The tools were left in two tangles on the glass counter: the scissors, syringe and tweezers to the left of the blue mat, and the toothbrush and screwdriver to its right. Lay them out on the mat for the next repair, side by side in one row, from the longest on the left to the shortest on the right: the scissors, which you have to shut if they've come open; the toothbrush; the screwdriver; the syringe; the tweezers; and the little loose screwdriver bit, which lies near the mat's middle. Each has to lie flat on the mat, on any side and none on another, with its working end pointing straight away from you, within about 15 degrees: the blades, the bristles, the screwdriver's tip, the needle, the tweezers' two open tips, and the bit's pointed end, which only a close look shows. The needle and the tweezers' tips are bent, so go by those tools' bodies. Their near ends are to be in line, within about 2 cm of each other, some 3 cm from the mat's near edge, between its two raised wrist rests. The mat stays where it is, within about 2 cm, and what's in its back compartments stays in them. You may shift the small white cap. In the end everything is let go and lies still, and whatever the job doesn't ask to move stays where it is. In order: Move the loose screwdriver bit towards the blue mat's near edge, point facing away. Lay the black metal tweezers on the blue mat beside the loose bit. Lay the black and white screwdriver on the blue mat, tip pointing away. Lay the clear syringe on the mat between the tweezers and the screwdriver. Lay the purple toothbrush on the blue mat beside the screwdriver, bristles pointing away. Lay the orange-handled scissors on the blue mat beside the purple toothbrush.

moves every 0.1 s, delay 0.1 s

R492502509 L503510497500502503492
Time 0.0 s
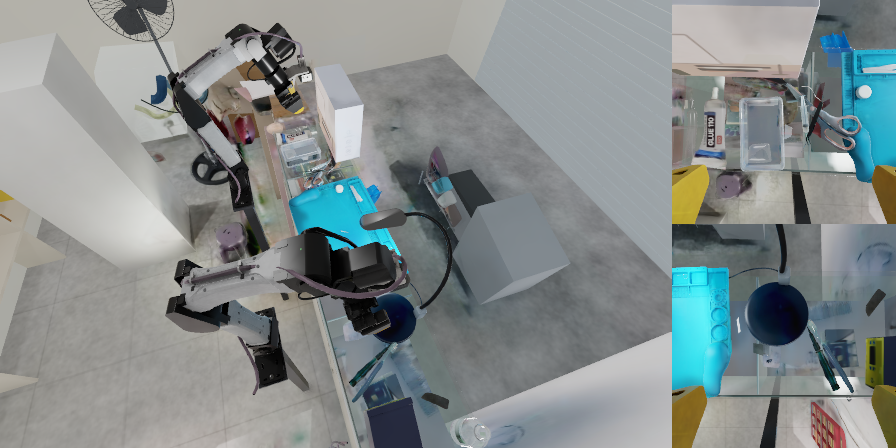C557 R520658301546588512529498404094 L469658473544588515532500405094

R484504519500501500500 L507520494500504505492
R474514533500505503500 L513539489499508510480
R470520539499510504500 L518552486498510513484
R468532543497515508500 L521564483497512516474
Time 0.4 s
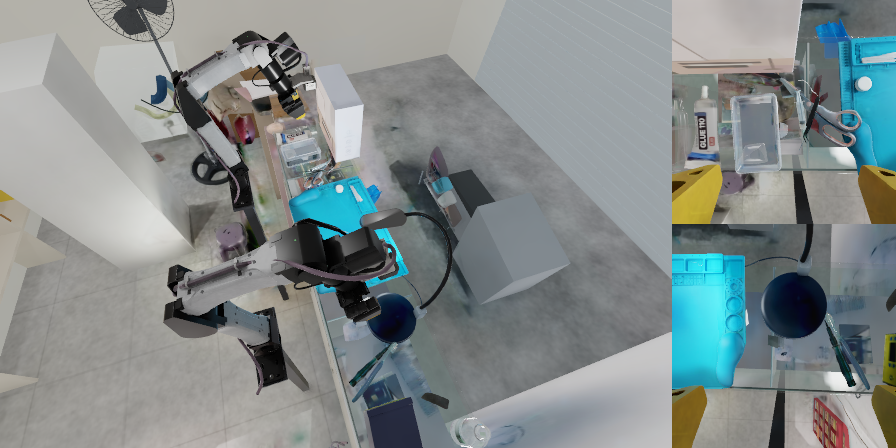C557 R514662311542590514533499406094 L471666470540591512526501404075

R468540544495519511500 L522569482498513517481
R468540544496522511500 L521570482498513518473
R468540545496524510500 L520570482499514518481
R466538549498524509500 L517565485500510514483
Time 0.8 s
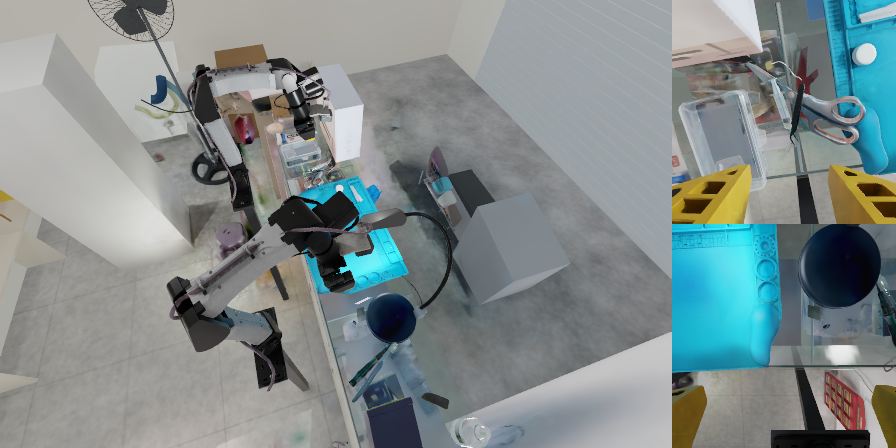C557 R502674329530595508527499404094 L479689463523597503512500401039

R464537553500524509500 L514561487501507511491
R464532559502523508500 L508553493501503507495
R465528565505523508500 L504548498501501504500
R471528571505522508488 L500539501499500502500
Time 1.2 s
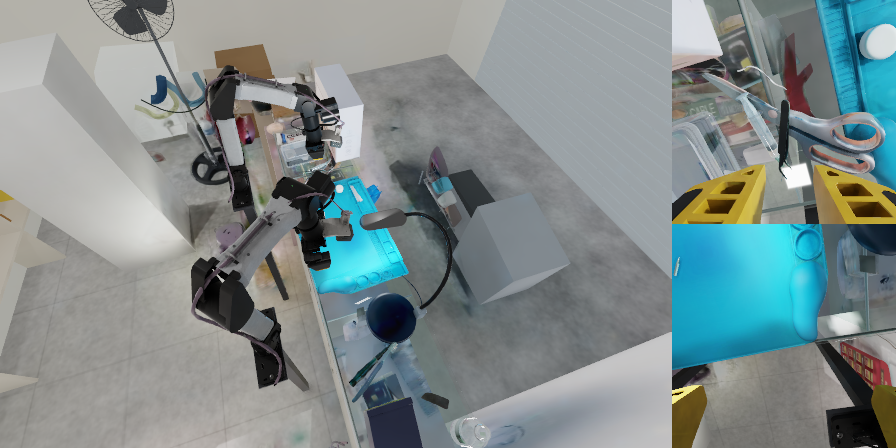C557 R490685346520598501515498401094 L485708460513599501503501400026

R478527576506521509488 L499531502
R498527576505520509472 L499519501
R514526573504518509478 L499510500
R526523569504511509466 L499504501
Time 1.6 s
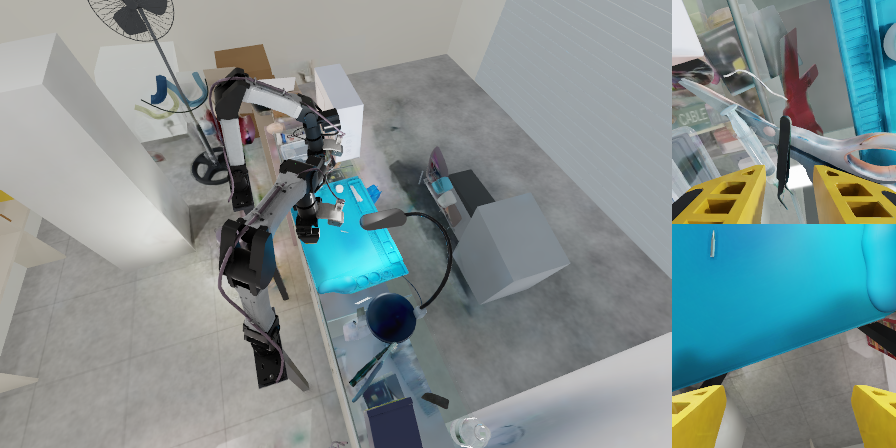C557 R484699372508600499496499400066 L485718460512599501503501400026

R529522565504504511475 L499503501
R536526545505505507478 L499503501
R540531530505506503489 L499503501
R531535506501507501495 L499503501
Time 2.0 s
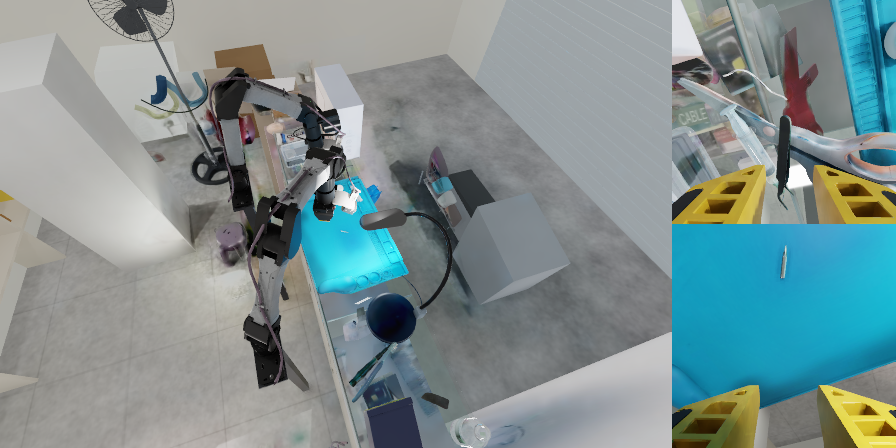C557 R493709391499600501487501401030 L485718460512599501503501400026

R523538493497507500500 L499503501
R510527488496504500500 L500503501
R505518490495502500500 L500503500
R504509496497501499500 L500502500
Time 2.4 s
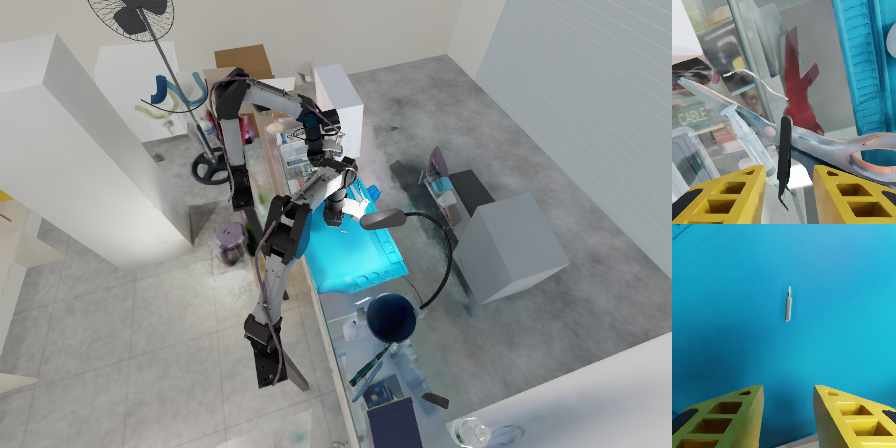C557 R499718391498600501482501402027 L485719460512599501503501400026

R505506497
R505506498
R505506497
R505506497
R505506498
R505506498
R505506497
R505506498
R505506498
R505506498
R505505498
R505506498
R505504498
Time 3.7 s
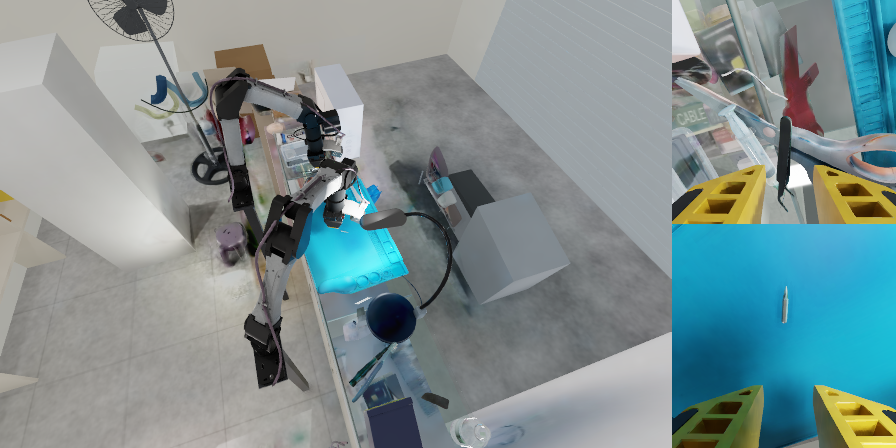C557 R499719391498600500482500402027 L485719460511599501503500400026

R505503498
R505503498
R505503498
R505503498
R505503498
R504503498
R504503498
R503502499
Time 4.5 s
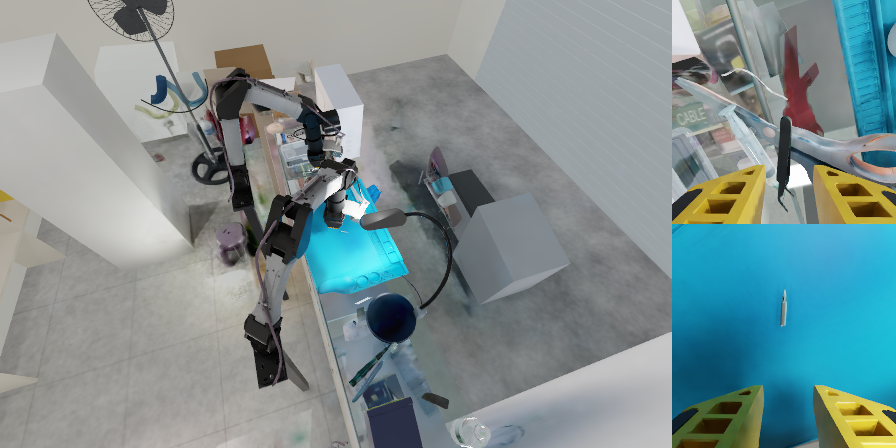C557 R500719391499600500482499402027 L485719460511599501503500400026

R502502499
R502502499
R502502499
R502502499
R514502502502502499500 L503507499502504500500
R525502505504503498500 L506514497504507501500
R526516500501504499494 L503521498502506502495
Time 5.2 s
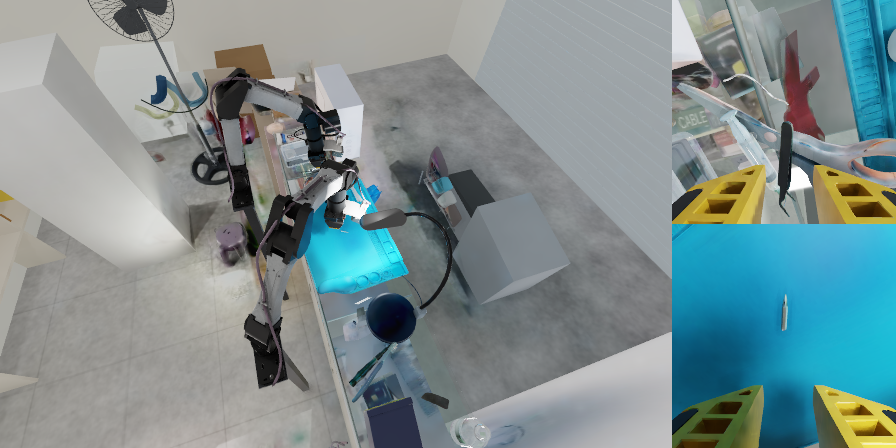C557 R502720390499600500480500402027 L486720460513599501502501400026

R520526496499504500494 L501524500500504502495
R509527496 L500520500
R502525496 L500517499
R499520496 L499510499
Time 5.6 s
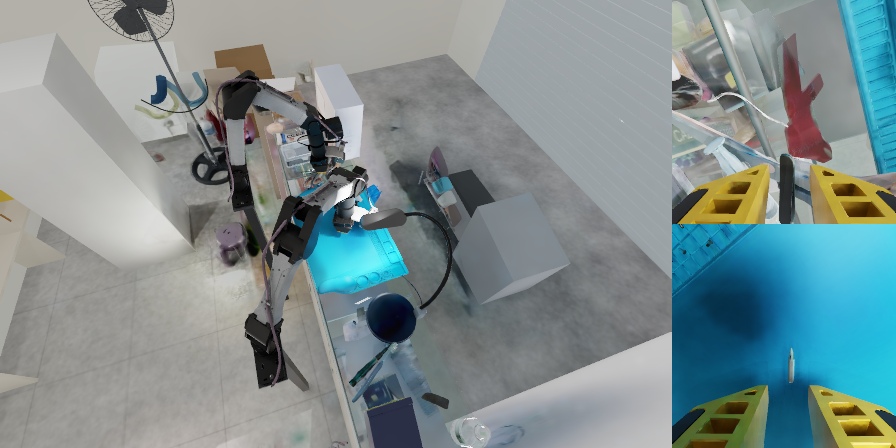C557 R508727390500600501476501403022 L488727460512599501498501400022

R500517497 L498505499
R499515497 L498501499
R499514496499501501500 L498501499
R499514495 L498501499
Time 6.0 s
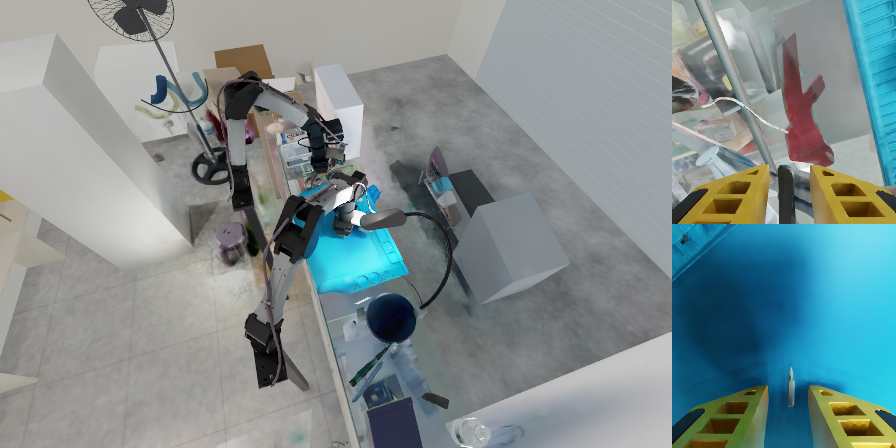C557 R508732390500600501476500403022 L488729460512599501498501400022

R499514495 L498501499
R499512496 L498501499
R499512495 L498501499
R499512495 L498501499
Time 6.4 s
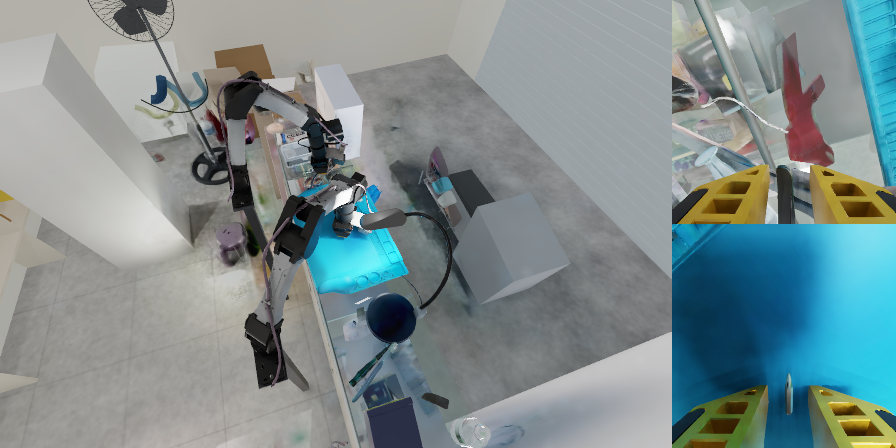C557 R508733390500600501476501403022 L488729460512599501497501400022

R499512495
R499512495
R499512495
R499512496
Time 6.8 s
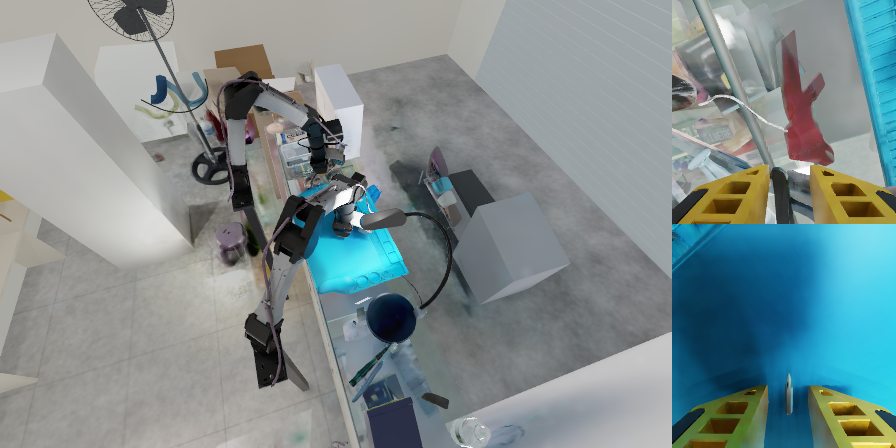C557 R508733390500600501476501403022 L487729460511599501497501400022

R499512495
R499512495498501501495
R499511495498501501495
R499511496498501501492
R499511497499501501494
R499511497499500501494
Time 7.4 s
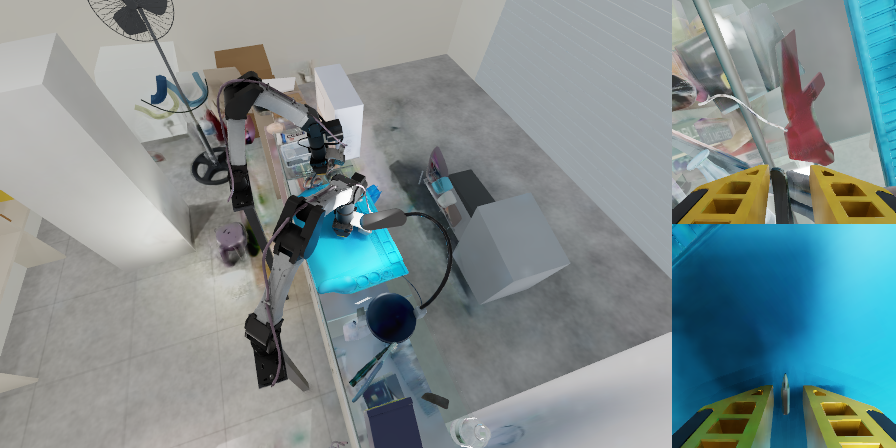C557 R508733389500600500475500403015 L487729460511599501497501400022

R499510497
R499510498
R499510498
R499510498
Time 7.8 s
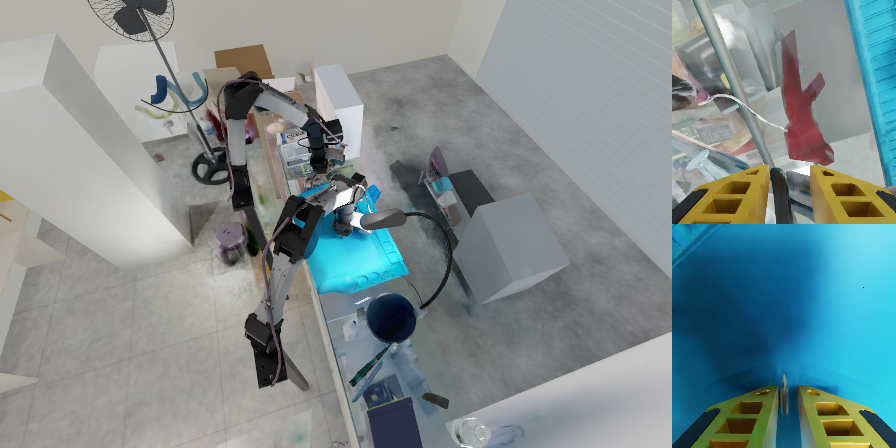C557 R508733389500600500475500403010 L487729460511599501497501400022

R499510498
R499510498499500501490
R499510498499500501490
R498508497
R498508497
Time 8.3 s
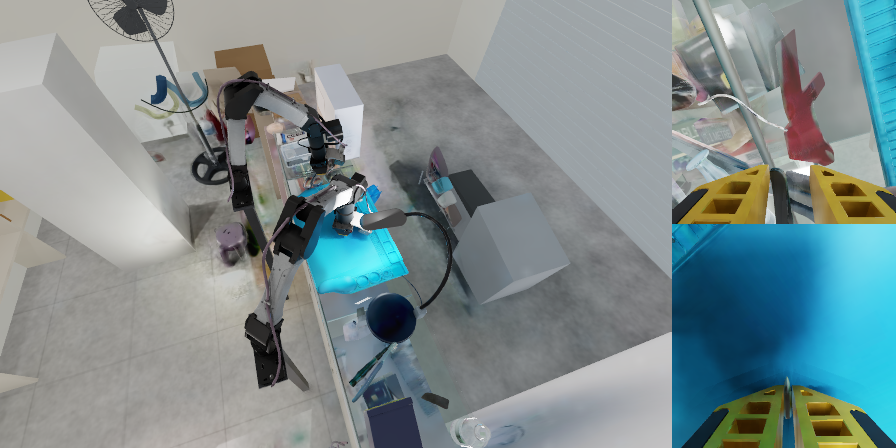C557 R508733389500600501475501403003 L487729460511599501497501400022

R498508497
R500481507503500499498
R501455517508499496498
R484450508509498495498
R466452496509497496498
R443458479506495497498
R432466474504493498498
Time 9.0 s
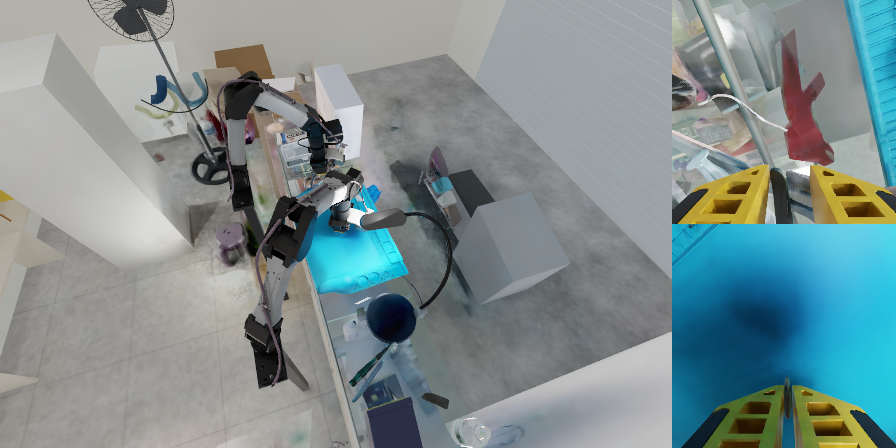C557 R503724387502600504477505403003 L487729460511599501497501400022

R431477466503489499498
R436484461502487499498
R460489449501481500498
R481493441501475501498
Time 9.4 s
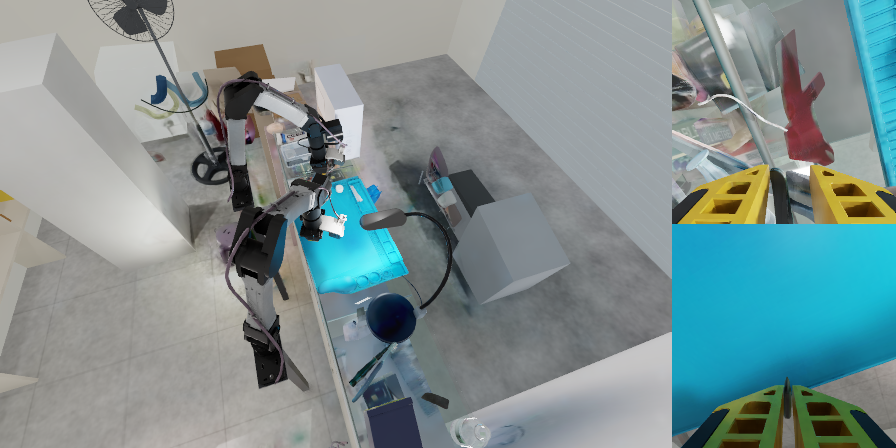C557 R481720374501600504489504401003 L487729460511599501497501400022

R513496442501468501498
R536499447501464500498
R535517464500467501498
R521534476499471502498
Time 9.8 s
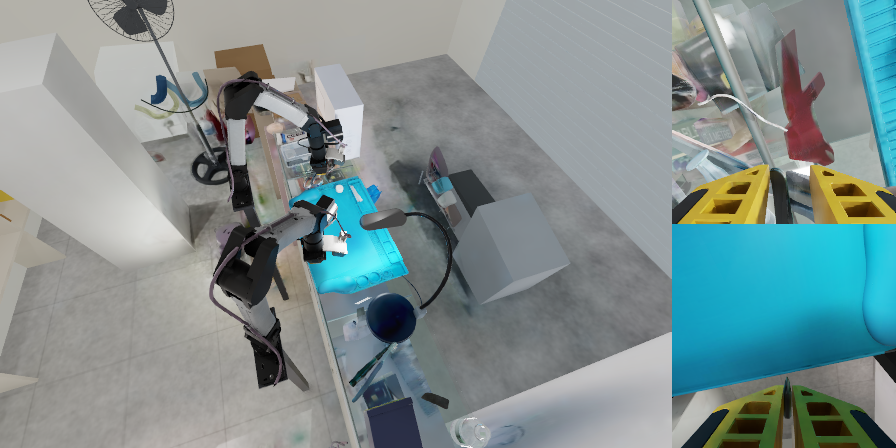C557 R485721354500600501511501401003 L487729460511599501497501400022

R506533488499479502498
R498527492498486503498
R498515496499493501498
R500511497500498499498
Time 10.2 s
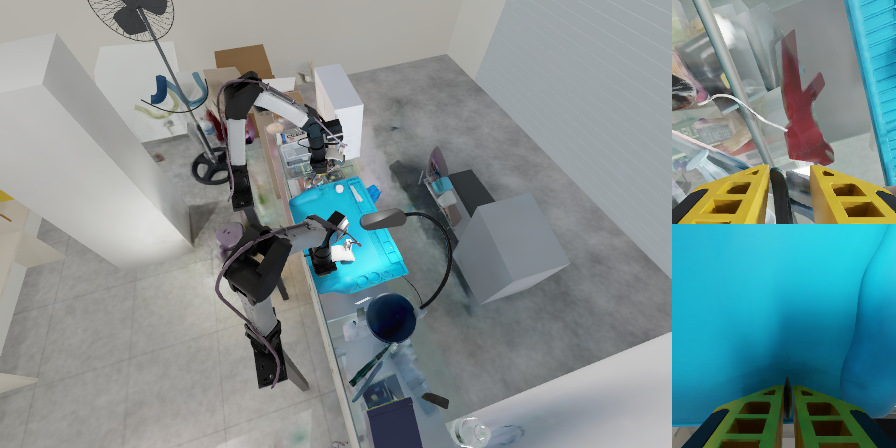C557 R489731350498600500530500404003 L487729460511599501497501400022

R499510496
R498509495
R499505496
R499505496
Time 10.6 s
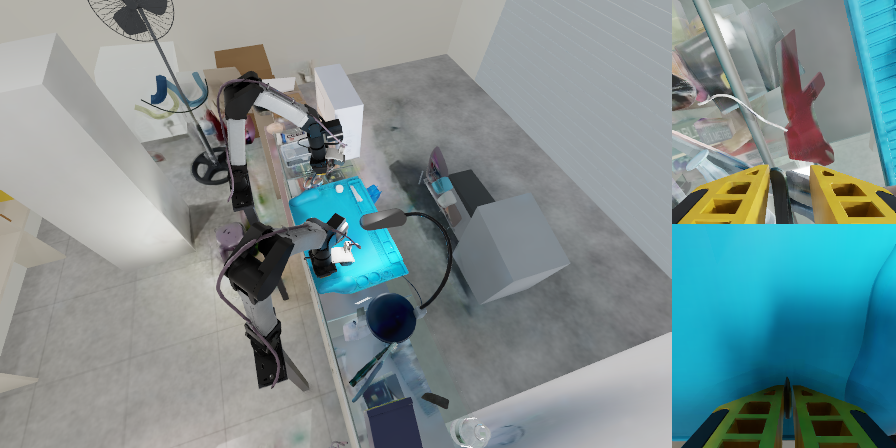C557 R489733350499600500530501405003 L487729460511599501497501400022

R499505496
R499505496
R499505496
R499505496
R499505496
R499505496
R499505496 L508494504501500498500
R499505496 L516488507501500495500
R499505496 L508494506501500497495
R499505496 L500501504500500500495
R499505496 L497503503500500501494
R499505496 L498502503
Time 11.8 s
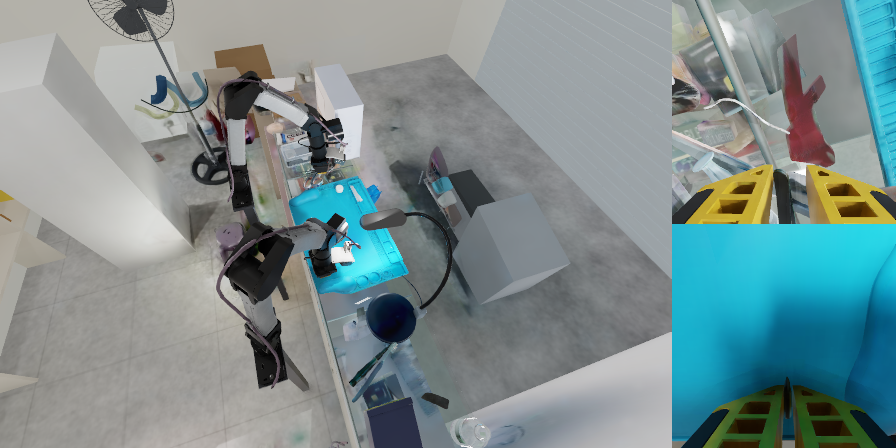C557 R489733350499600500530501405003 L488728460512599501497501400017

R499501498 L498501503500499501493
R500498500 L498501503500499501494
R501498500499499500520 L499501502500499501489
R501498500499499500520 L499501502500499500491
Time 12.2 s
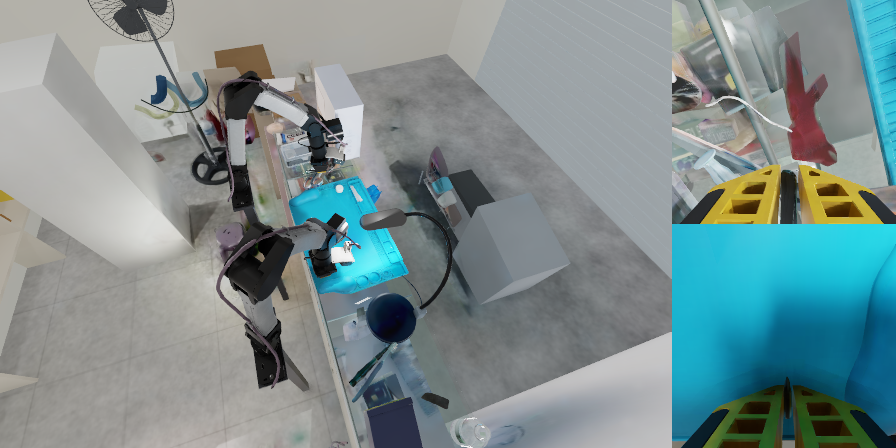C557 R489733350499600500530501405006 L488729461511599501497502400008

R501498501500499500513 L500501502500499500493
R502498501 L500501502500499500493
R501498501 L500501502500499500493
R501498500
R504483505505500496500 L504486503501500495493
R507469509510500492500 L507471503502500490493
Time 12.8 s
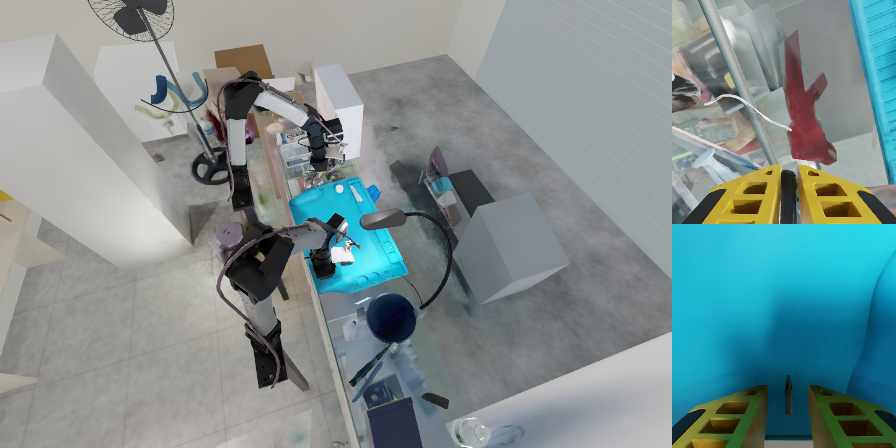C557 R489733350499600501530501405022 L487729461511599501497502400008

R514445504515497490500 L513451492503509486493
R519429497517494489500 L518438479503517484493
R524436472511491493500 L515449457502533490493
R526448455507487496500 L515461439501546494493
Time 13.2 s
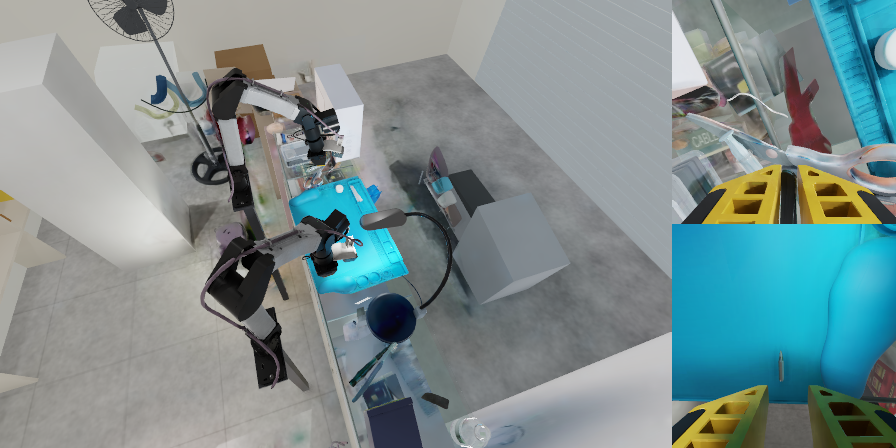C557 R493719348507599511530508405022 L488716458521598503488505401008

R525465440502484497500 L510480429501554500493
R525473436501480497500 L507493428501557503493
R525481434500478498500 L507497428501558503493
R524487433499477500500 L506501428502559503493
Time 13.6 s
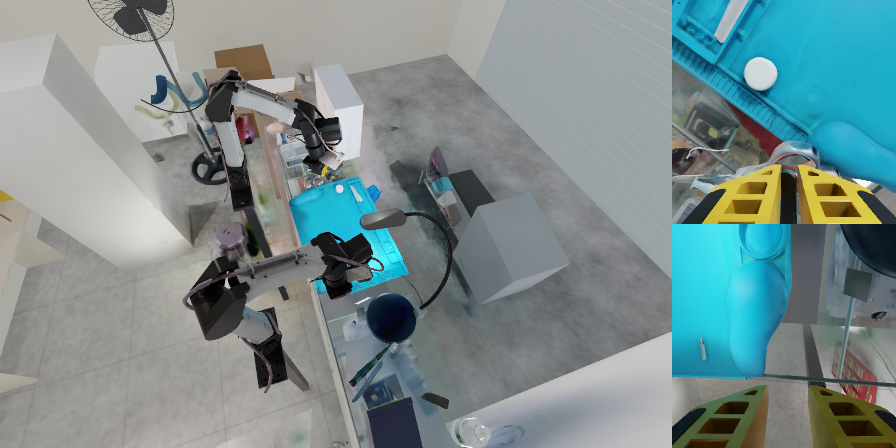C557 R502710324506599508534506406022 L489711436517598494439506421008

R526486432498475499500 L505500429503559502493
R528486430497475498500 L506499430504559501493
R528486428496475498506 L506499430505558500493
R526486427496475499506 L505500430505558500493
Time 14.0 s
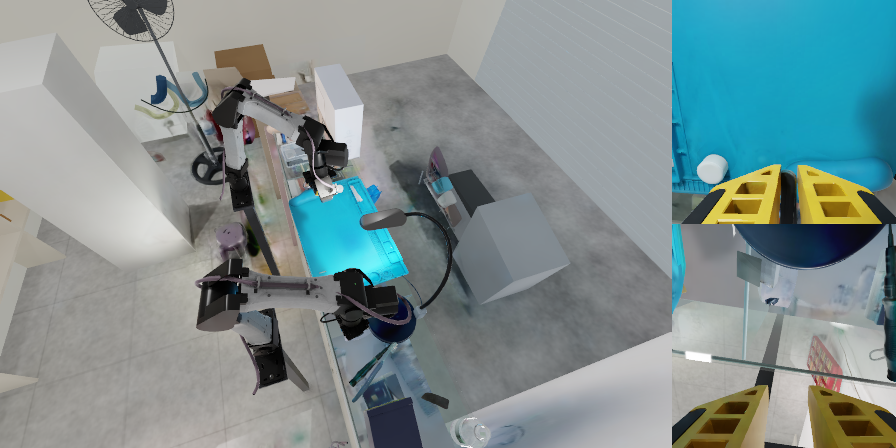C557 R510708298502600505545503411023 L488712414506599491404504471008

R527493431495474498500 L504501430505558499493
R527502434495475497500 L504501430505558498493
R513523460497480500500 L503501430505558497493
R502539482499485501500 L503502431506559496493
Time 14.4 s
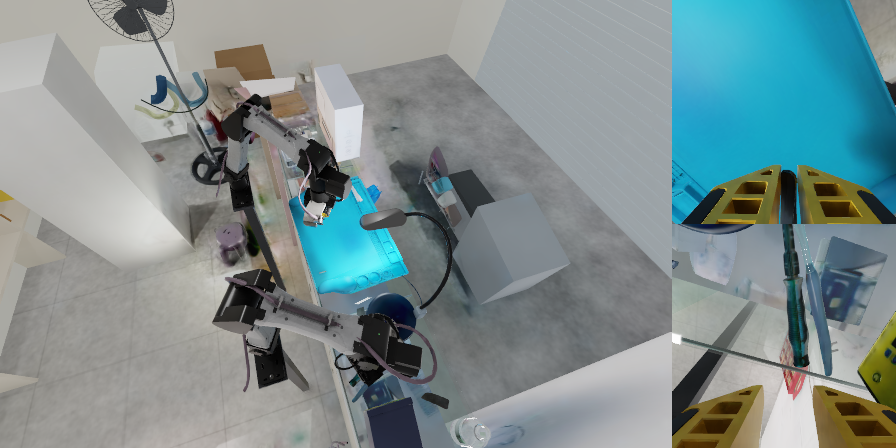C557 R518710274501600500558500419027 L488713390501600495405502531008

R494539499501491503500 L502502431505559496493
R490535503503497504500 L502503431505559495493
R496518502 L504513436504553494493
R497507502 L505522442503548494493
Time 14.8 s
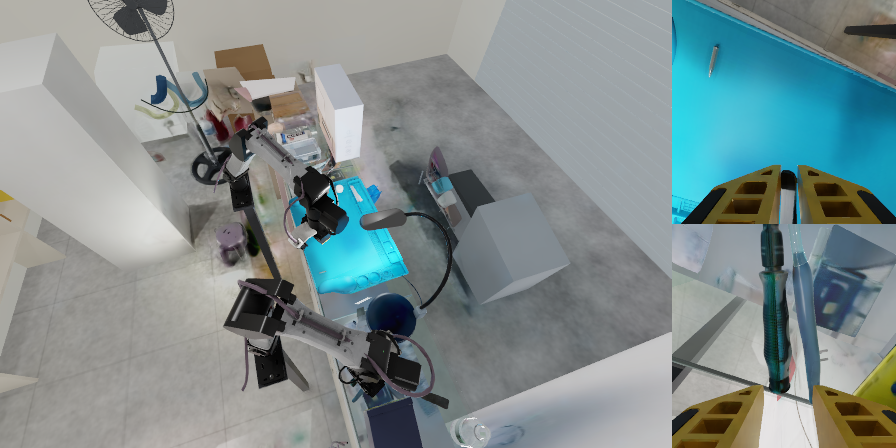C557 R518722271499600499565500424027 L487714368503600500439502579008

R499501503 L501533468504532498493
R499501503 L498538490505519501493
R499501503 L499532498503510501493
R499500503 L498530501503506502493
